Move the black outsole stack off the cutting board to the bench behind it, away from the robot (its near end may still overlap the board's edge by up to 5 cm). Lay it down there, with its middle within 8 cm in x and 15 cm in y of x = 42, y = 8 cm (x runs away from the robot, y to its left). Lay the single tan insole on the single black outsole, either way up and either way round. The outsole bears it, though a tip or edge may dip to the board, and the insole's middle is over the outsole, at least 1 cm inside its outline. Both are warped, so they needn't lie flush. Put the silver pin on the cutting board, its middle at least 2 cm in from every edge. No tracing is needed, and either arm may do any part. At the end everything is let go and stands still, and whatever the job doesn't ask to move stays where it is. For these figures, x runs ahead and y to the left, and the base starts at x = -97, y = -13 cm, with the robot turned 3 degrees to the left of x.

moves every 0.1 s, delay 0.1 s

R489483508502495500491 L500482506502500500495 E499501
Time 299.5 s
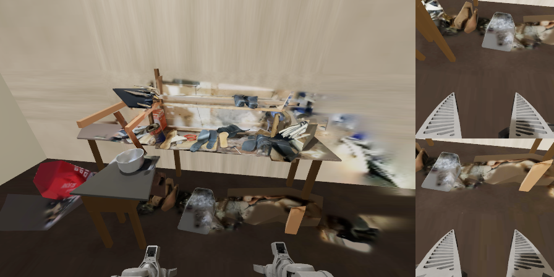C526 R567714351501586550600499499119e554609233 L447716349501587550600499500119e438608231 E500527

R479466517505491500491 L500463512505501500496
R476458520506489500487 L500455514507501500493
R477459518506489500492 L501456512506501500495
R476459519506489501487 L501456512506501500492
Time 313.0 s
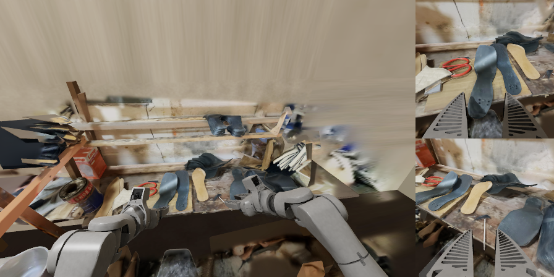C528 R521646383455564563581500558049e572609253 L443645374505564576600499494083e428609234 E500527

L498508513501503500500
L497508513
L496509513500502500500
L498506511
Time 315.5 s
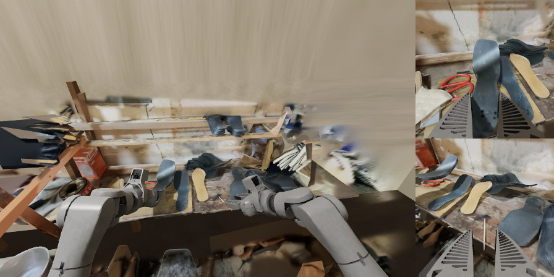C528 R521646383455564563581500558049e572609253 L439638390509564577599499489057e421607252 E500527

L497501500
L497501501e505502501
L498501501e507502501
L503501500
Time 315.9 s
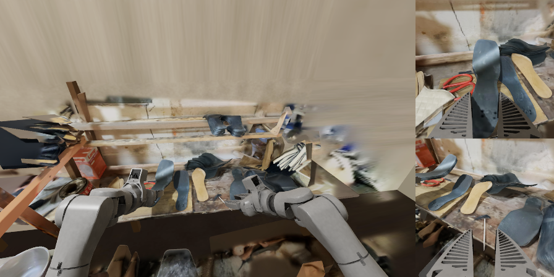C528 R521646383455564563581500558049e572609253 L438638390508564577599500490057e420607252 E500527

L503501500
hold
Le504501500
L498500500e506502500
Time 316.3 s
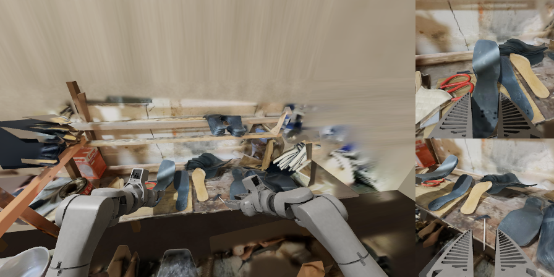C528 R521646383455564563581500558049e572609253 L439639390509564576599499489057e420607252 E500527

Le506502500
L502500500
hold
hold
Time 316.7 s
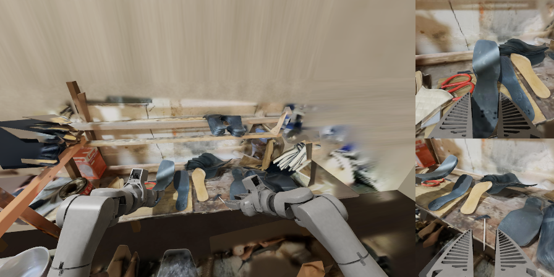C528 R521646383455564563581500558049e572609253 L439639390509564576599499489057e421607252 E500527

Le504501500
L497500500e506502500
Le507503500
Le508503500
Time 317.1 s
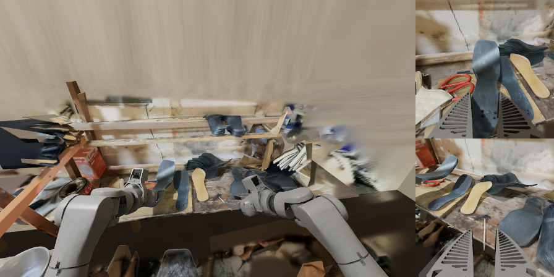C528 R521646383455564563581500558049e572609253 L439639390509564576599499489057e420606253 E500527

Le508503500
Le508503500
Le508503500
Le508503500
Le508503500
L499501504e499499503
L496503513500499500490e501499511
L492505526500497500490e505498520
L491506539500497499490e508497530
L492506547501497498490e510494537
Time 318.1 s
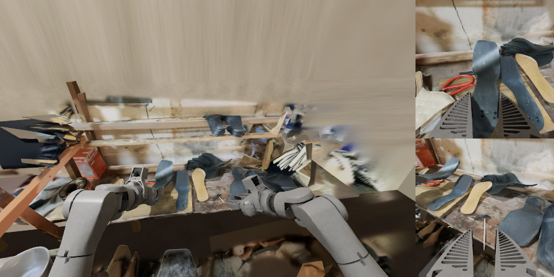C528 R521646383455564563581500558049e572609253 L436641396507565576600499492057e421605258 E500527

L495505552501498498490e511491542
L500504553e511488545
L505501553500500500490e512484547
L508499550e512482545
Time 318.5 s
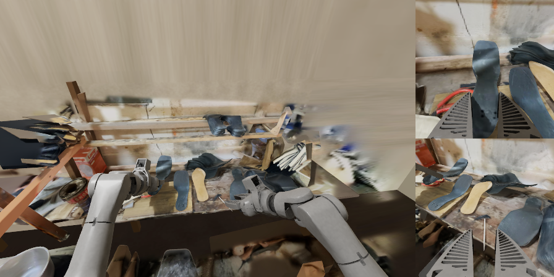C528 R521646383455564563581500558049e572609253 L432646418504566575600498496057e425601275 E500527

L511497544500502500490e511481540
L512496536500503501490e509482534
L512494528e507485526
L509495518500502501490e505490517
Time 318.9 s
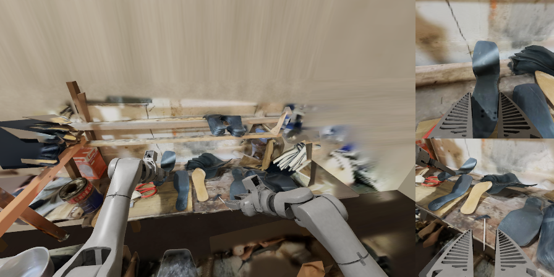C528 R521646383455564563581500558049e572609253 L435646430505567574600498494056e428596287 E500527

L505496509e503495509
L504497504
L503498501
L503498501
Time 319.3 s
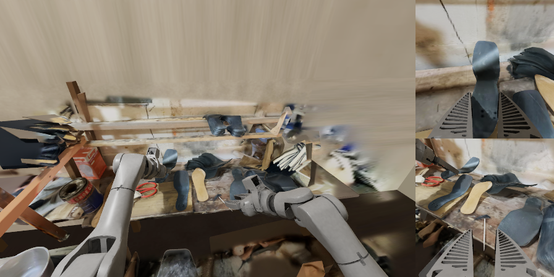C528 R521646383455564563581500558049e572609253 L437645434506567574600499493056e429594290 E500527

L503499501
L503499501
L502499501
L502499501
L502498501
L502498501
L502499501
L502499501
L502499501
L502498501
L502498501
L502499501
L502499501
L502499501
L502499501
L502499501
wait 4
L499504504
L498509507499500500490
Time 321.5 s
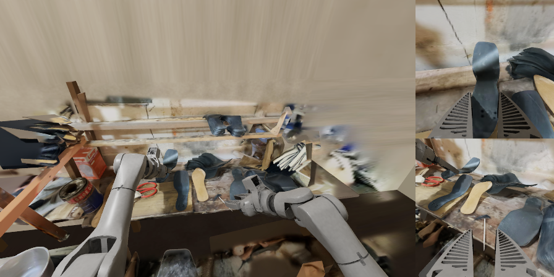C528 R521646383455564563581500558049e572609253 L437646434506567574600499493056e429593291 E500527

L497512508
L497511510498500500490
L496511510
L495509510499500500490
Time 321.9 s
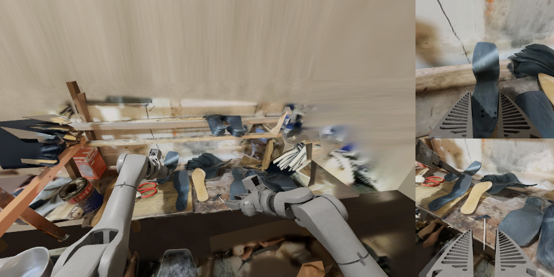C528 R521646383455564563581500558049e572609253 L437650437506568573600499492056e429591294 E500527

L496509509
L497507505
L498505502
L498504500499500500519
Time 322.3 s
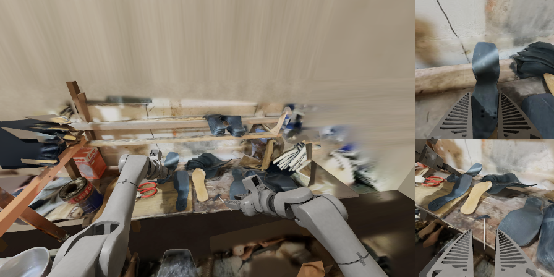C528 R521646383455564563581500558049e572609253 L436653440507568573600499491056e429588296 E500527

L498503499499500499519
L498502498499500500514
L499502498
L499502498
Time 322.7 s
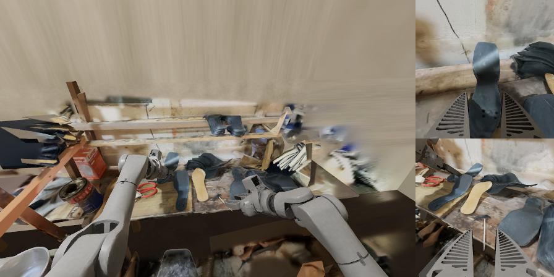C528 R521646383455564563581500558049e572609253 L436654440507569572600499491072e428589296 E500527

L499502498
L499502498
L498485483503499499500
L497468468507499499500
L486464462510500499500
L477466464510500499500
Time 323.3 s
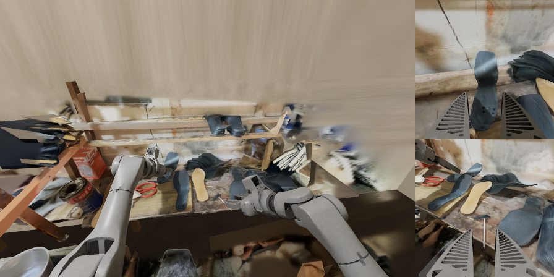C528 R521646383455564563581500558049e572609253 L434641433508561579600499491072e427596286 E500527

L471469469508499499500
L475471472507498499500
L475470474506497500500
L477470474506498500500
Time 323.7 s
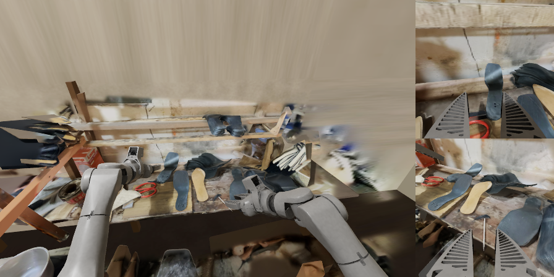C528 R521646383455564563581500558049e572609253 L423626422506551586600499494072e423602271 E500527

L476469475506498500500
L475470475506497500500
L486483484503498499500
L497498493
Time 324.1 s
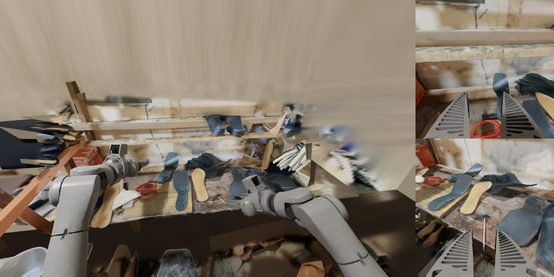C528 R521646383455564563581500558049e572609253 L414614414503543590600500497072e421604263 E500527

L501503498
L500503498
L500503498
L500503498
L500502498
L500502499
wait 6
R497504504500500500494
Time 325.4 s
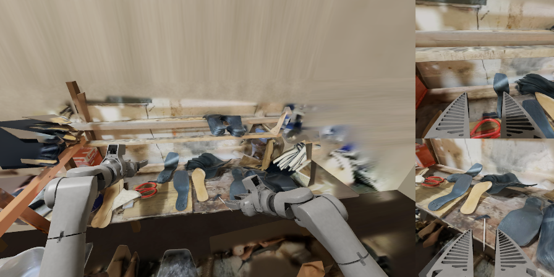C528 R521646383455564563581500558049e572609253 L415614414503544590600499497072e421605262 E500527

R495508508500501500494
R494509510500501500488
R494509510500501500488
R494508511500501500488
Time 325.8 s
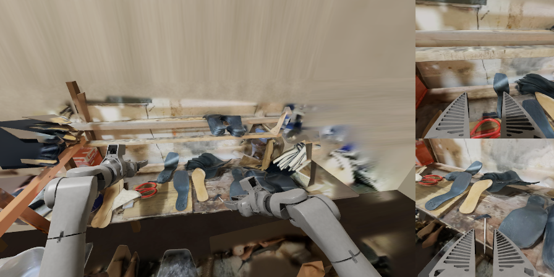C528 R519651386456564563582501557033e570609254 L415615414503544590600499497072e421605262 E500527

R494508511501501500493
R495507510
R495509508
R495510508
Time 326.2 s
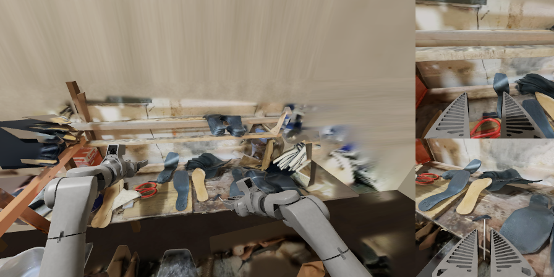C528 R517655389456564563582500557026e568609256 L415615414503544590600499497072e421605262 E500527

R497506506
R498503505
R498503504
R499503503
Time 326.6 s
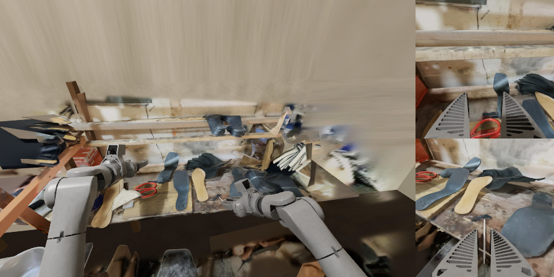C528 R516657391456564563582500557026e567609256 L415615414503544590600499497072e421605262 E500527

R500502502
R500502502
R500502501
R500503500
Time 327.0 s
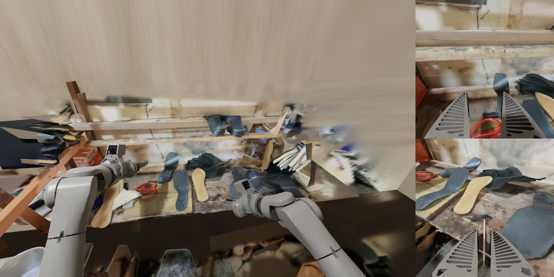C528 R516658391456563564582500557026e566609256 L415615414503544590600499497072e421605262 E500527

R500504500
R500504500499500499494
R500503499499500499494
R501503499499501500488
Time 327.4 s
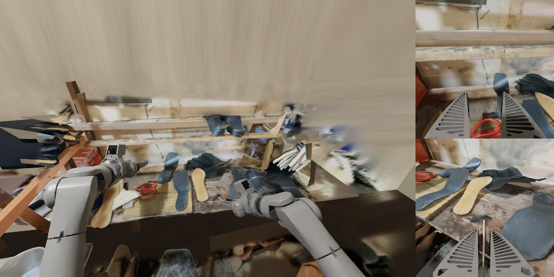C528 R515658392456563564582500557022e566609257 L415615414503544590600499497072e421605262 E500527

R501503499499501500489
R501503498499500500491
R501503498499500500494
R500503498499500500495
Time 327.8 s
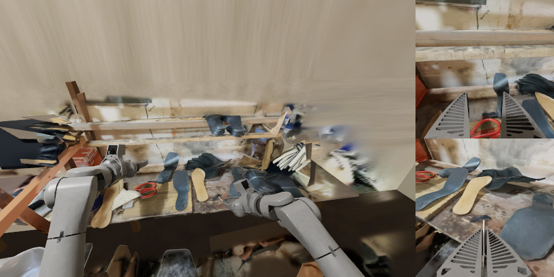C528 R515658392456563564582500557001e566609257 L415615414503544590600499497072e421605262 E500527

R500503498
R501503498
R501503498
R500503498
R500486498
R500469498
R486455497
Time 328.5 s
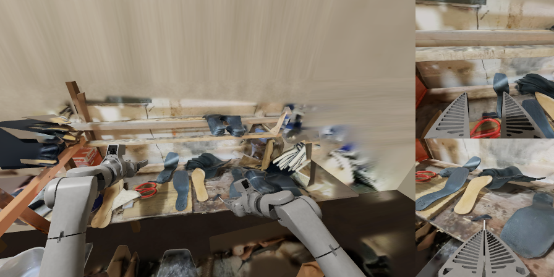C528 R515655391457564563583500557000e566609258 L415615414503544590600499497072e421605262 E500527

R471453494
R477470496
R492487501
R501498502
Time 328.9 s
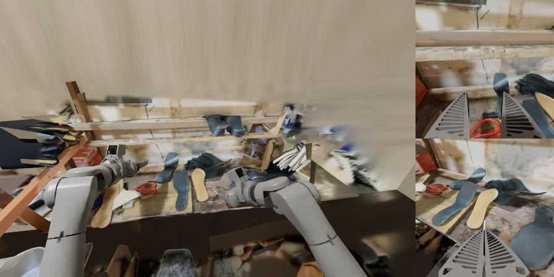C528 R508642389456564563582501557000e562609262 L415615414503544590600499497072e421605262 E500527

R501498501
R501498501
R501499501
hold
R501499502
R501499502
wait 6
R494501501e498500501
R477503506500499501500e492499507
R452506510500496503500e485496514
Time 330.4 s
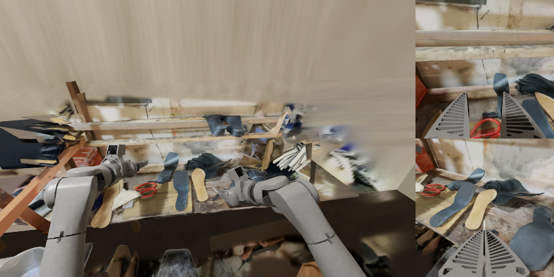C528 R505642390456564563582501557000e560608264 L415615414503544590600499497072e421605262 E500527

R433506514500495504500e478493521
R420505515500496504500e473490526
R415503514500496503500e470486529
R418502512501497502500e470483530
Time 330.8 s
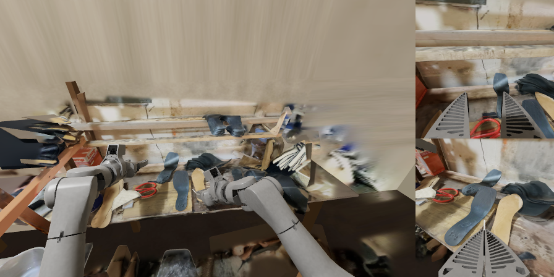C528 R479647394451563560579504561000e553605271 L415615414503544590600499497072e421605262 E500527

R426501510501498500500e471482528
R439502508501499498500e473481526
R453501507501500497500e477482521
R468500506501501497500e483485516
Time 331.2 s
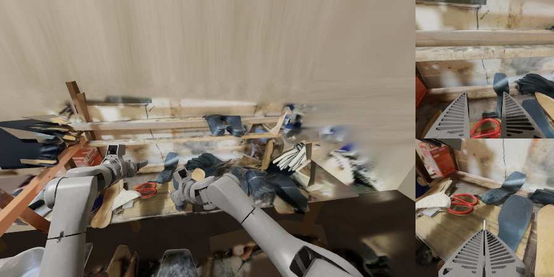C528 R452650397450564559578502563000e542599280 L415615414503544590600499497072e421605262 E500527

R482499505e490491509
R493498503e496496504
R497499500
R498499499
